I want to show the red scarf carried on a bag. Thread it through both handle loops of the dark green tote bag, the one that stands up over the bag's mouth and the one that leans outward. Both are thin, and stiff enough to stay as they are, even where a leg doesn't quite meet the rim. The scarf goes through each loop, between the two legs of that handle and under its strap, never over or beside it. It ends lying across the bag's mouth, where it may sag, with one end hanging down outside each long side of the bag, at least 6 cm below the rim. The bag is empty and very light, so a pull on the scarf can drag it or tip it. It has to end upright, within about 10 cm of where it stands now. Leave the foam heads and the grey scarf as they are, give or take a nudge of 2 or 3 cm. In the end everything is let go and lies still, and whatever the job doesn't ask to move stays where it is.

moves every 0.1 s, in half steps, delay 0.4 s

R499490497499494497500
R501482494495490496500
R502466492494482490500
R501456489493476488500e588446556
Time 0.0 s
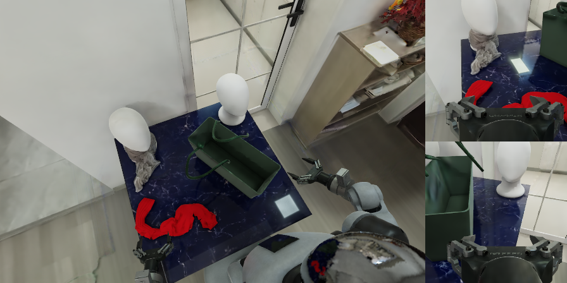C563 R593736344447557563575498566102e654697210 L443736272487559580599500516102e505689137

R502446487494470486500e602428574
R504446482491468482500
R503442486491468482500
R503440488491466482500e592370595
R499454484492466480500e573368593
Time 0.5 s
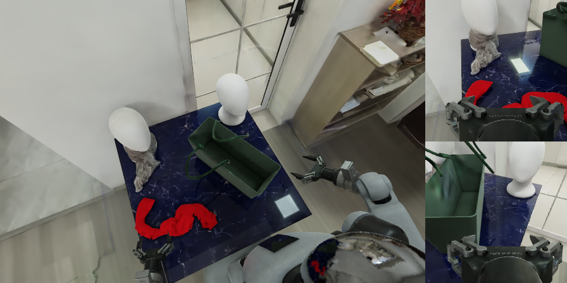C563 R593728341441564549562498578102e667688221 L443736272487559580599500516102e505689137

R493462483494466479500
R476470477495466482500
R466476479499466484500e522432588
R455488474501464485500
R447492472503464486500
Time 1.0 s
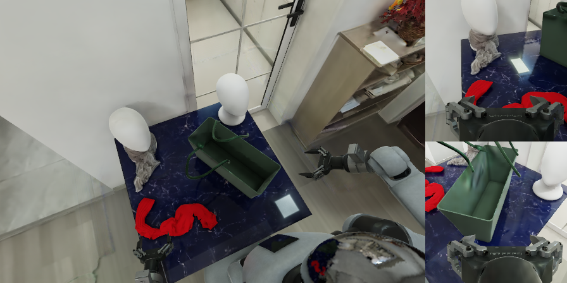C563 R591714335440576525535497594102e685665243 L443736272487559580599500516102e505689137

R443494470503464486500
R442494468503462486500
R442494468501462485500
R443496466503462490500
R468500480500478496500
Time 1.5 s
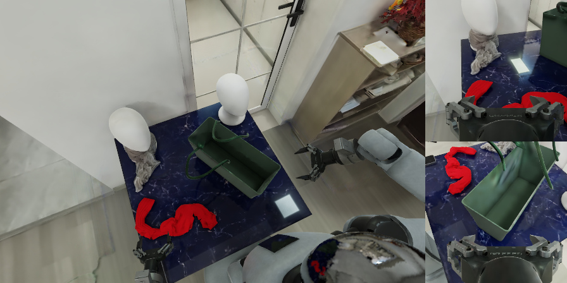C563 R580710330446584508504493600102e689652266 L443736272487559580599500516102e505689137

R489500495500494500500
hold
hold
hold
hold
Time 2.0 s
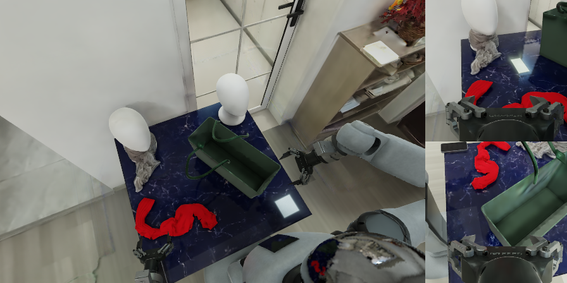C563 R570709324451587497480492598102e686646285 L443736272487559580599500516102e505689137

R491500496503494499500
R481502493504488500500
R464502483507480499500
R455504478509476500500
R442504472512468499500
R438504472514464498500
R433502470513464500500
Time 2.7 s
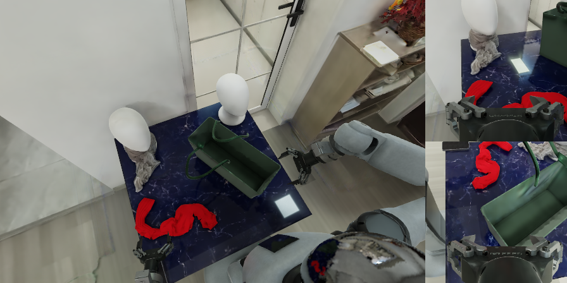C563 R567709323452588497474489596102e683648291 L443736272487559580599500516102e505689137

R433502470513464500500e447486586
R435502469513464500500e442470583
R437502474516464499500
R437504474516464499500
R435504473516464499500
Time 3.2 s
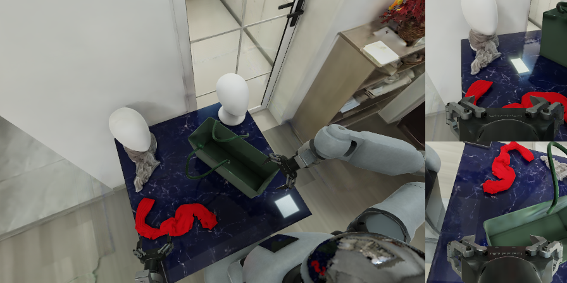C563 R551711317454588492447480583102e673651310 L443736272487559580599500516102e505689137

R435504473514464498500e414460572
R435504473514464498500e410452566
R438504481516466499500
R435506478514466498500
R438508477514466498500
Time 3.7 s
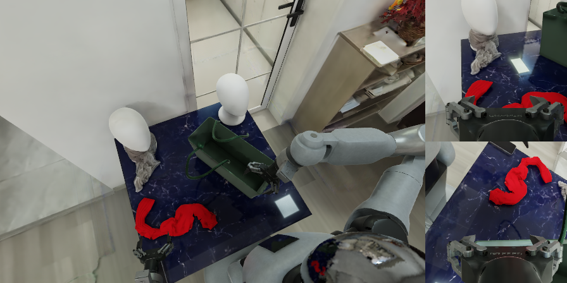C563 R537712311457590491426471561102e657647328 L443736272487559580599500516102e505689137

R440510477514464498500e403458535
R445520480513464495500e405458527
R451528487513466495500
R458542486512466493500
R463550489511466492500
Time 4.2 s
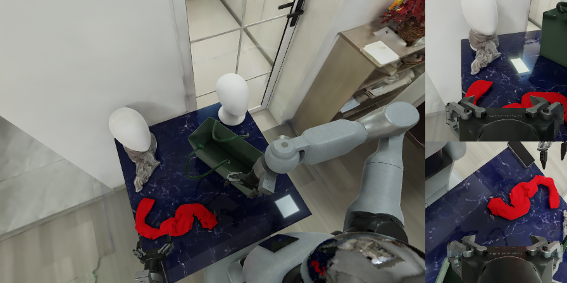C563 R519713304462592489410465527102e631638342 L443736272487559580599500516102e505689137

R466556488509466491500
R467558491510468489500
R468560489510466489500
R465560490510466489500
R467560491510466489500
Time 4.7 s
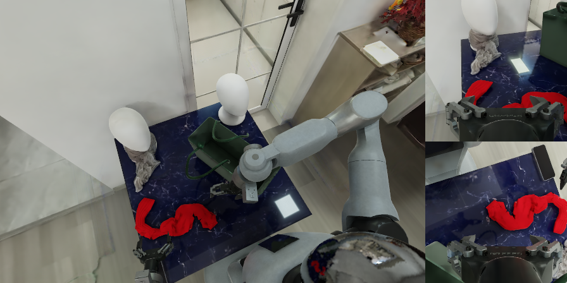C563 R509722301469594489405468497102e611634346 L443736272487559580599500516102e505689137

R467558491511466492500
R469556491511470492500
R473548491509474491500
R478536494505480494500
R483530498504484495500e464528491
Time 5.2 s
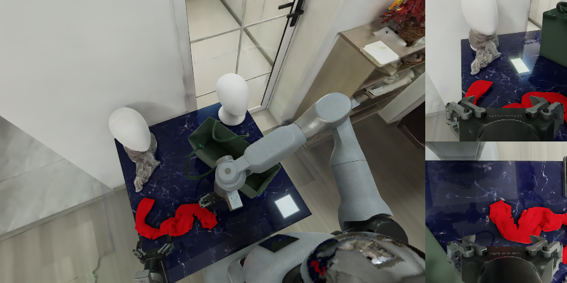C563 R499738297481598490410479461102e588636346 L443736272487559580599500516102e505689137

R485526499504486495500e472530493
R486522493504488497500
R487516496504490497500
R493512497502492496500
R494512499501494498500
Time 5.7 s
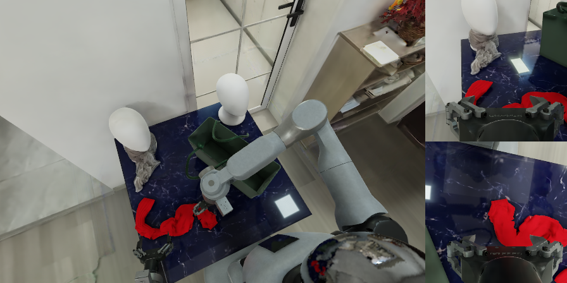C563 R494747296488599493417486445102e575640343 L443736272487559580599500516102e505689137

R495512502503494499500e490518497
R494512499504494497500e488520497
R492512494501494498500
R493506497
hold
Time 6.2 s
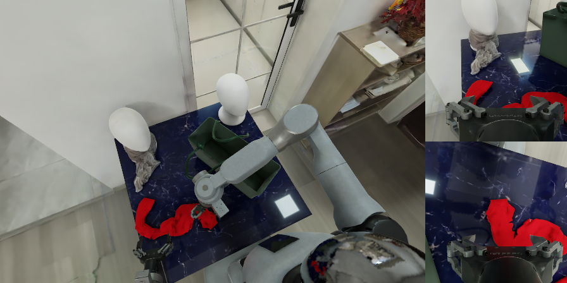C563 R492751295491599495422489438102e570643342 L443736272487559580599500516102e505689137

hold
hold
R500512500
R498524499502498501500
R498542495
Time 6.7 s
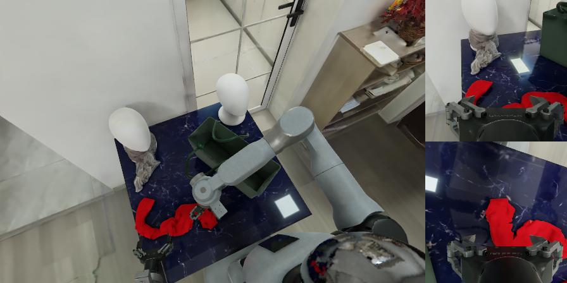C563 R491752295491599495424490436102e568646341 L443736272487559580599500516102e505689137

R499552493503498499500
R499560493503498499494
R497558492502498501494
R500548491500498500495
R501538494500498500495
R500530496
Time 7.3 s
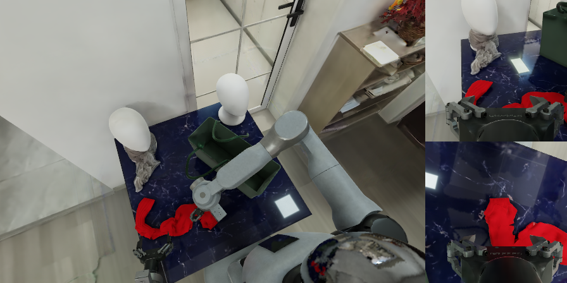C563 R490762294491600497425491434101e566651340 L443736272487559580599500516102e505689137

R498526495
R500522496
R499518497
R498514499
R499512497
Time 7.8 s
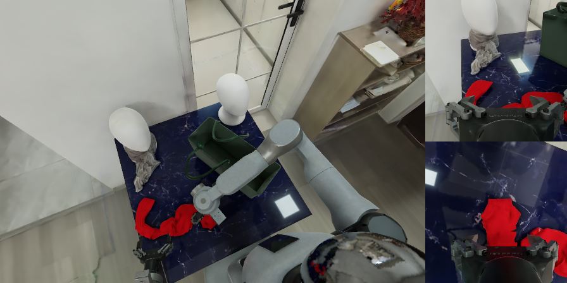C563 R489772293490599497426491433094e566662339 L443736272487559580599500516102e505689137

R499512497500498500500
R498512499
R499510497
R499504497
hold
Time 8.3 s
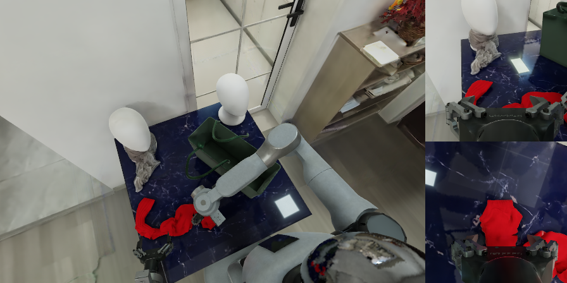C563 R489775292490599497426491433093e566666338 L443736272487559580599500516102e505689137

hold
hold
R499498502502500501460
R499498502502500501460
R501500498500500500460
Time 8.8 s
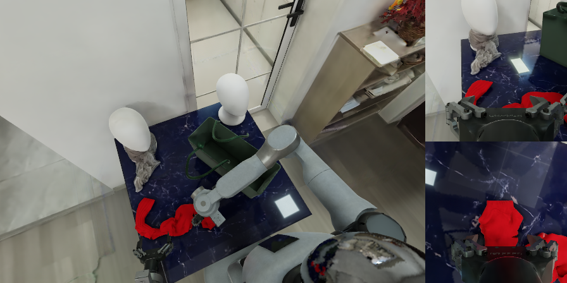C563 R489777292490599497427491432093e566668338 L443736272487559580599500516102e505689137

R500502496500500500460
R502502496500500500460
R500500500
R500500500500500500504
R500498500500500500506
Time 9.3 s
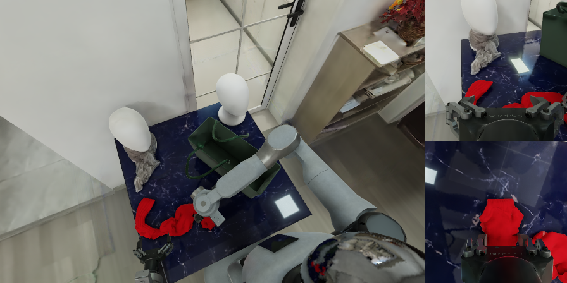C563 R488776293490599498427491432047e566668338 L443736272487559580599500516102e505689137

R500498500500500500505
hold
hold
hold
R502498501500500500460
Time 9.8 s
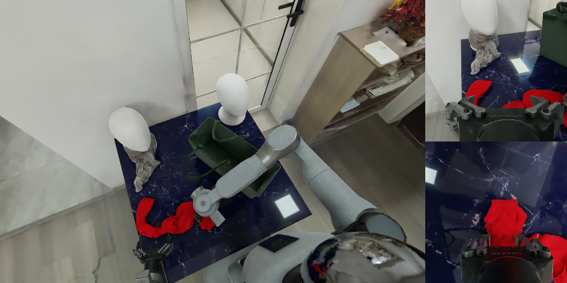C563 R489776293490599498427491432045e566668338 L443736272487559580599500516102e505689137

R502498501500500500460
R502498501500500500460
R502498501500500500461
R500500500500500500463
R500500500500500500464
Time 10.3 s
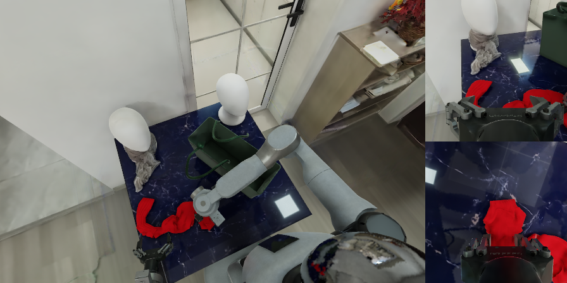C563 R488776293490599498427491432040e566668338 L443736272487559580599500516102e505689137

R500500500500500500464
R498482499498506499490
R497464496496512500490
R492440498493516501490e497440512 Le479474488
R494428499489520499490e497424512 Le473466482
R491438509496516500490 L504504497
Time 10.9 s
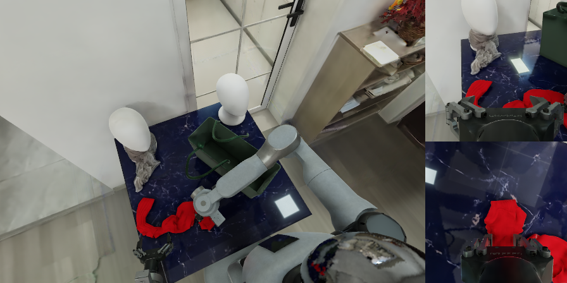C563 R489775292491600497426491434037e566666338 L443736272487559580599500516102e505688137

R492440503496516500490
R495432497492520498490
R489422499491522500490e510442507 Le471466486
R491448500495514502490e503446504 Le468462484
R492448507496512500490 L501500498
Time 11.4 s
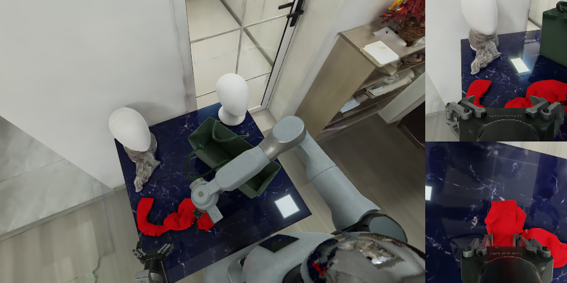C563 R489761291492599491416488447036e567656340 L443736272487559579599500516102e502684135

R500440500490518497490 L497492501500502500500
R491424505488524501490 L497490501e471470491
R495424506487524500490e527456509 L495484502502504501500e466462488
R497424507487522500490e530452508 L494482499503506499500
R496432513490520502490 L492482498503506499500
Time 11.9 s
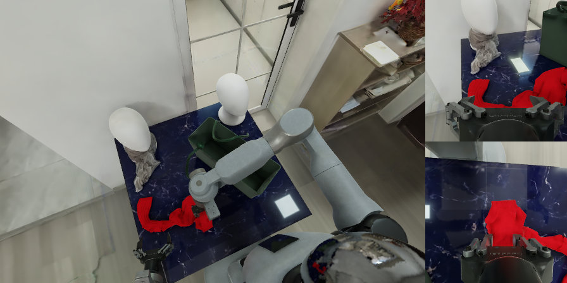C563 R488745290491598484408486462036e570647342 L443736272488560579599500515102e499681134

R497432510487520500490 L490480497502506501500
R499428511485522499490 L489472499502508501500e464462491
R496434513486522502490e533470505 L488474501502508501500e462458491
R497434514486522502490e536466504 L489476499502508501500
R500430518487522500490 L491474500504508500500
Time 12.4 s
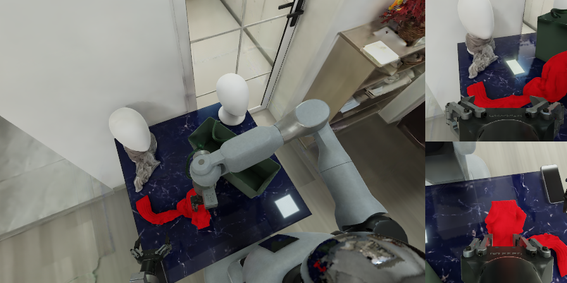C563 R489729290489596474403484481036e577640344 L442732272492558581599499511102e495677132

R499436515487520500490 L488476501504506500500
R497436514487522500490 L488476501503506499500e470468497
R498430513484522501490e536472500 L490472502502508501500e466464497
R496434513486520502490e532466498 L490476502502508501500
R498436519488522501490 L490476502503506499500
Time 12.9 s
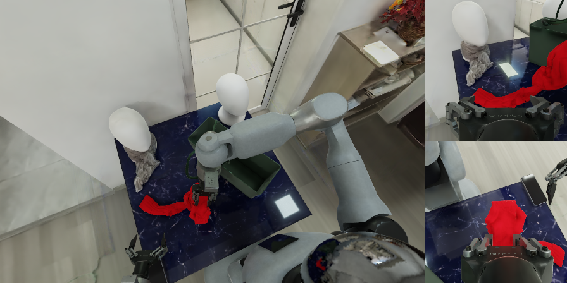C563 R490711292483591462401483504036e587634345 L441725271498556583600499502102e489672131

R499432515485524499490 L490472502503508499500
R499436515487520500490 L489474504504508502500
R497436514487520500490 L489474504504506502500
R500430513484522501490e537468493 L490472502503508499500
R497434514486520502490e536462491 L491474505503508499500e470476501
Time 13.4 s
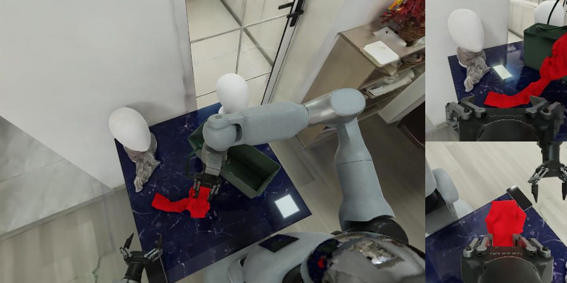C563 R491695293476585453404487525035e595629345 L439718271505555584600499495102e485668131

R499436520488522501490 L488476506504506500500e472476502
R501432516485524499490 L491472505504508500500
R502436514487520500490 L489474504503508499500
R501434516488518503490e536466486 L492474507503506499500
R502430519486518506490e544460483 L495472511503508499500
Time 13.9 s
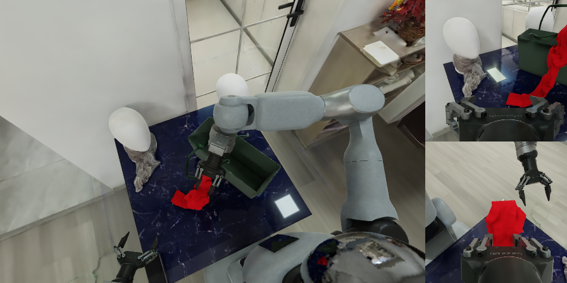C563 R491679295468578447410492543035e604624344 L438712271511552584599499488102e481666132

R503432526490518506490 L495472511502508501500
R505434527492518507490 L494472513502506501500
R507430526490516511490 L500470513503508499500
R509426527489516513490e550474480 L501470516503508499500
R506456516495510506490e532464480 L498480513
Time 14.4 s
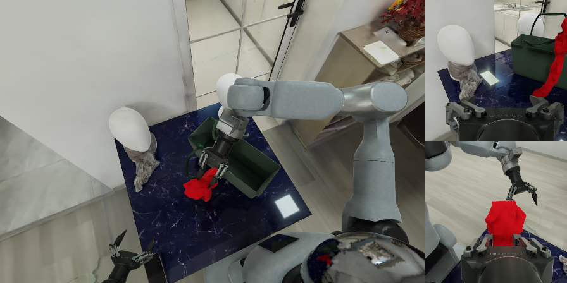C563 R492662297457570443419497558035e613618342 L437706271517551584598499480102e476665133

R506458519497510505490 L500480513503506499500
R509444522493512510490 L504474515503508499500
R510430529491514514490 L500470518502508501500
R506450519496510509490e529478481 L501478516
R506450519496510509490e529470476 L501478516503506499500
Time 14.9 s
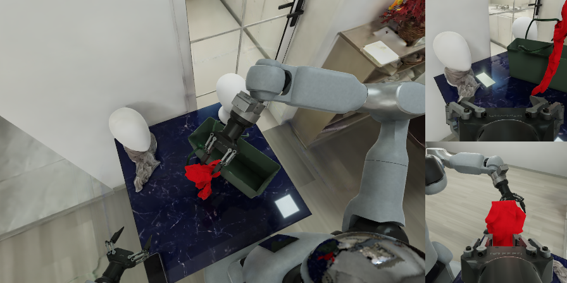C563 R494648302446562443426497567035e623614338 L437701272523551583597499475102e472664134

R509440527493512510490 L503474517503508499500e471476508
R511430532492514512490 L501468521503508499500e468472511
R507454523496510509490 L502480514
R506450519496510509490e526482479 L502482514503506499500
R509438522492512512490e530478475 L506476516503508499500
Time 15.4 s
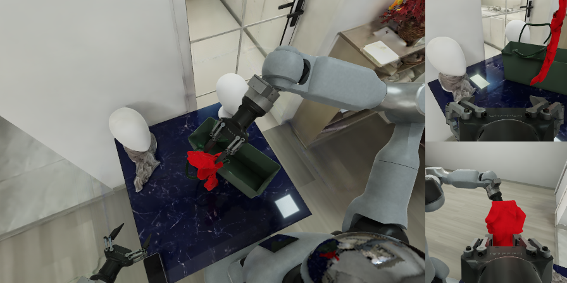C563 R496633306435552445433496574035e631611334 L438695274528550582595499469102e467663136

R512428530494516513490 L504470520503508499500
R507452523496512509490 L501478516
R507452521494510508490 L501478516503506499500
R508438524490512511490e521486479 L505474518503508499500e472474511
R512424530491514514490e527482473 L503468521503508499500e469472514
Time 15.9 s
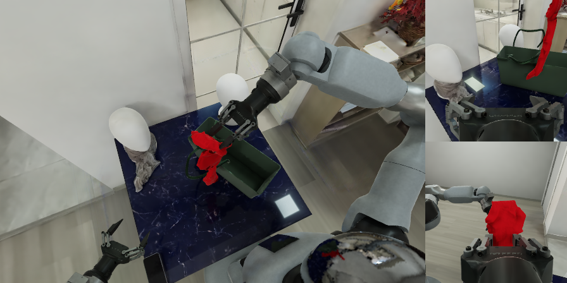C563 R498618312425542449442496581035e638609330 L439689276533550580593499463102e462660138

R509452522497510507490 L503480517
R510454525497510507490 L506482519503506499500
R511442532493512510490 L514480522503508499500
R515428538491514514490e522488477 L516474528503510499500
R510454525496510509490e515480478 L510482520503506499500
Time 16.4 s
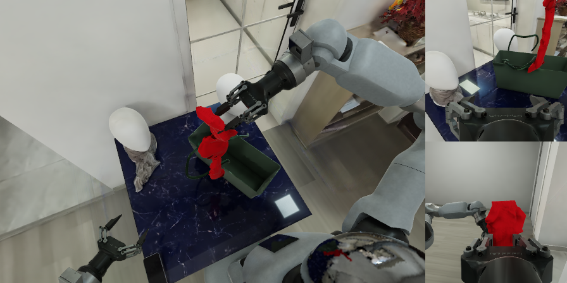C563 R501605316418533453449497586035e643607326 L439684278537549579591499458102e457658140

R513462533499508506490 L518486527503506499500
R517454544497508507490 L532486535503508499500e474480516
R521440553495510511490 L543484541503510499500e468478520
R524446556496510509490 L551492542501510498500
R527452560497508507490e503482486 L557496548501510498500
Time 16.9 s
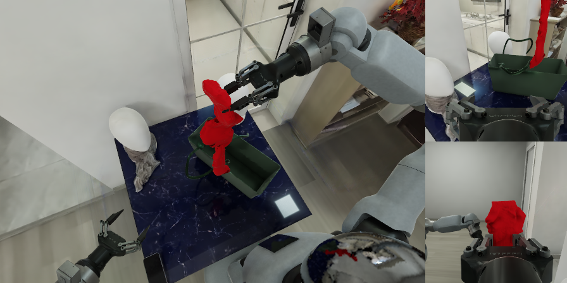C563 R503594322413525458456499590035e646605322 L442681280541549577588499453102e452657144

R527454564498508508490e498478486 L563498548501510498500
R516470545500506504490 L543498534501506498500
R513474546500506504490 L544498537501508498500
R517472557500504504490 L553500550501508498500
R521468568497506505490 L565502554501510498500
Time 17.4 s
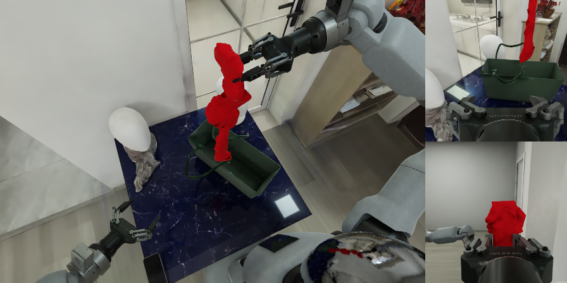C563 R509582336409517463463500593035e647604321 L453679289547549574585499447102e446655148

R513478573497506505490e478484505 L562504555501510498500
R507488572e471484506 L561506558502510496500
R504494571500506500490 L555508556502510496500
R502498561 L545508549501508498500
R501504549 L536508544
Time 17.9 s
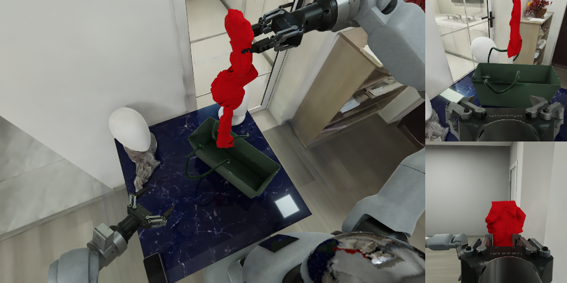C563 R513575348407512465465499594035e644602322 L463679299551549571581500442102e437653156

R496506540 L529508536500504496500
R497504534 L525508530
R498504528 L520506527
R498504523 L518506522501502498500
R498504519 L517506519
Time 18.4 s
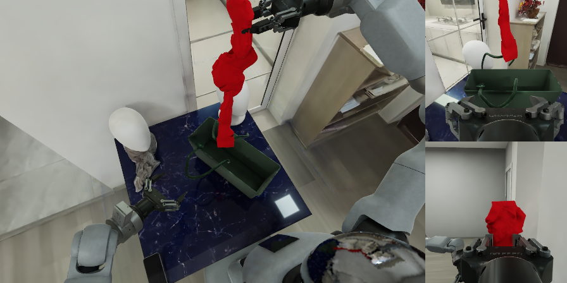C563 R513575361406512467467500594034e638600324 L473680309555548568578500437102e429651167

R498504517 L515506519
R499502515 L515506519500502496500
R499502515 L517506519
R499502515 L515504519
R498504513 L514504513
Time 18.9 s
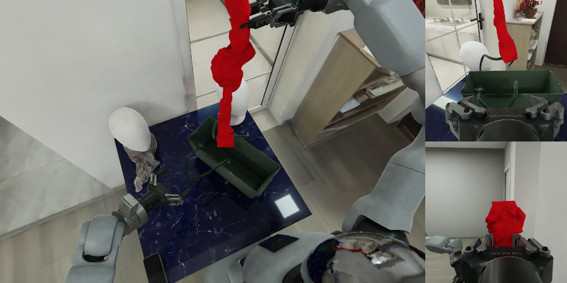C563 R512576366406512467467500594034e634600326 L475681313555549568577501436102e426650172

R499502506 L511504510
L510502507
L510502507
L509502509
L506502505
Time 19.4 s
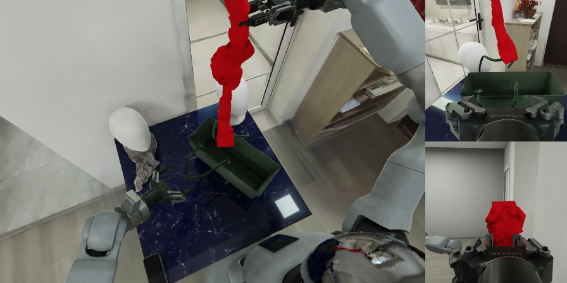C563 R512577368406512467467500594034e633601327 L476682315556548567577501436102e425650174

hold
hold
hold
hold
hold
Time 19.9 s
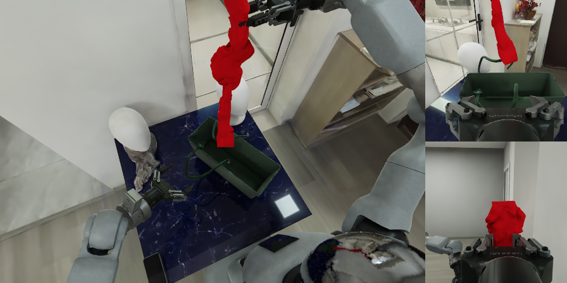C563 R512577368406512468467500594034e633601327 L477682316557548567577500436102e424649175

hold
R499486502498502504490
R498470504499504506490
R500456500499504506490
R500446500499504506490
R499448497499504506490
R498456499499504506490
R501474498
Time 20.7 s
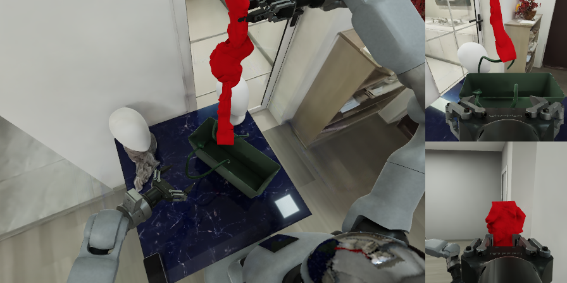C563 R512574369405510470469499595034e632600327 L477682316557547567577499436102e424649175

R502488496
R502496496
R502496496
R499496497
hold
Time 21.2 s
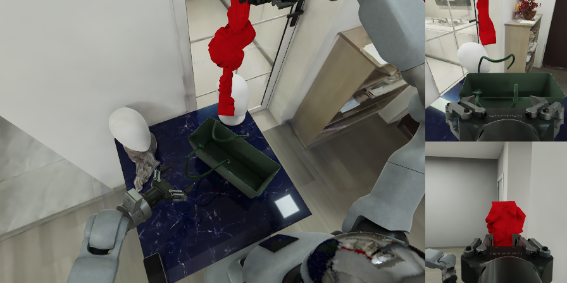C563 R512565370404506473472499596034e631599326 L477682316557547567577499436102e424649175

hold
hold
hold
R502514496499506497490 L505502507
R504528497500512496490 L510504516
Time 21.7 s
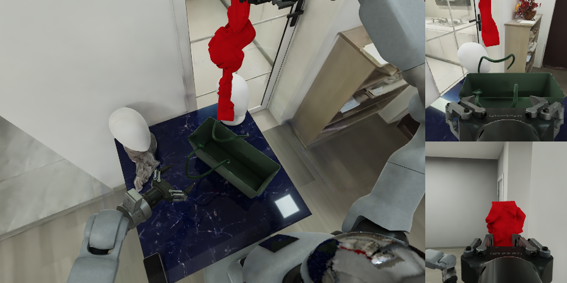C563 R512564369404506472472499596034e632599326 L477682316557547567577499436102e424649175

R507552490501518494490 L516510526
R506570487501522494490 L520512532
R506580478501520494490 L523514536
R502582477499518493490 L524512538
R499566479499514493490e548512470 L518512531
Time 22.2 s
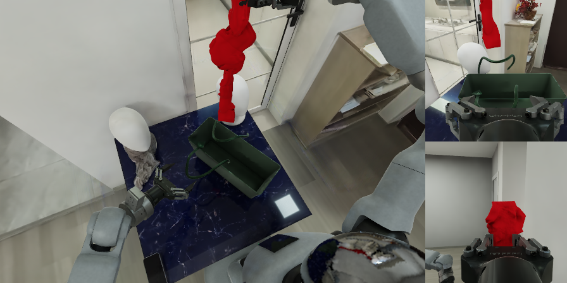C563 R512569370402508482482499598034e639600323 L479683319557547567577500436102e422649179

R498566481501512494490e538510472 L517510528
R499572484501514494490 L517512533
R498568486498512495490 L517510528
R497566483500510496490 L517512528
R496568485500510496490 L517512533500502500500
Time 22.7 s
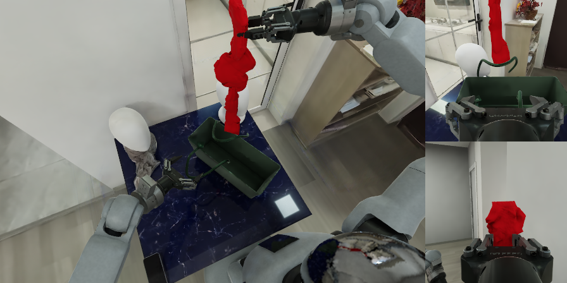C563 R513585368401513499499499600034e654606316 L485686328557547567577499436102e419648189

R498566486500508496490 L517510528
R495554487500508496490 L510508525e495486533
R496544489499506497490 L508508520e496484527
R497536488501504498490 L507504517
R499532493 L504502515
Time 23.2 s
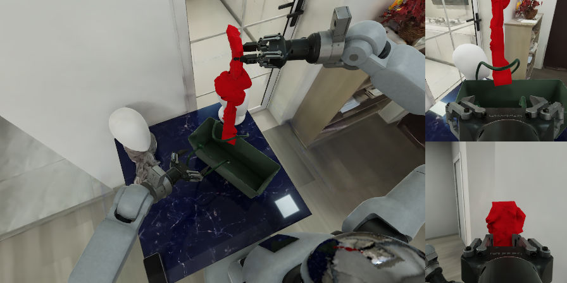C563 R513600366402516509509499600034e661610313 L490688335558547567576499435102e416647198

R498526495499504497490 L504500511
R499522497 L502502510
R500518496 L503502508
R501516498500502500490 L501502507
R498518499 L501502507
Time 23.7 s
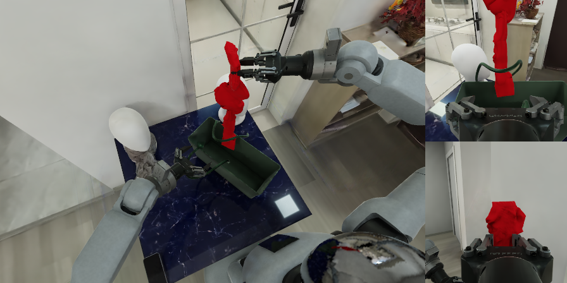C563 R512609365403518514514499599033e664613312 L493690339558547566576499435102e415645204

R497520496501502498490e503496495 L503502508
R499516497e503494495 L502502505
R499508497
hold
hold
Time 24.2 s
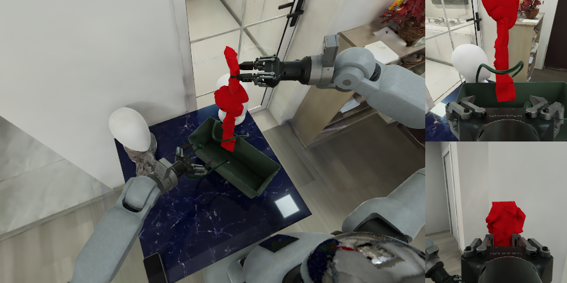C563 R512613364403519516517499599033e665614311 L493690341558547567576499435102e415644207

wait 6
L507506508
L516512517
L529522527
L534528536
L540532542498500499495
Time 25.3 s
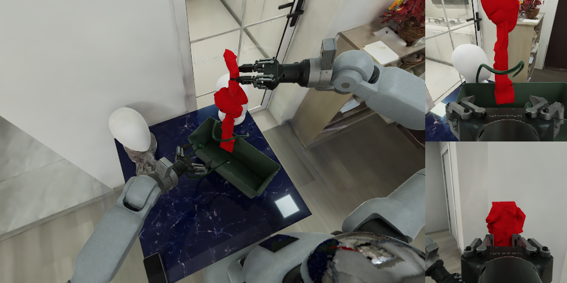C563 R512614364403519517517499599033e665614311 L494691342558547567576500435102e415644209

L541534544501500498495
L529524532
L527528531e508486553
L535528543e512484568
L529524532
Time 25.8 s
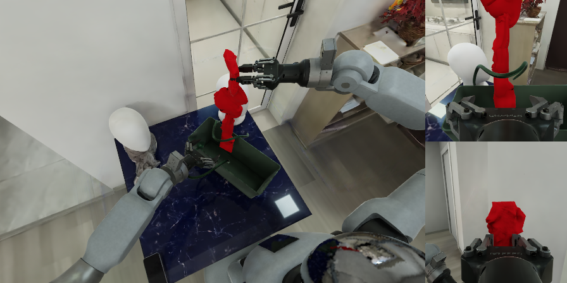C563 R512614364403519517517499599033e665614311 L503697352558546567576499435099e415644222

L524522534500498500495
L528528538501498498495
L533526532
L520520527e516486545
L517514524e516478541
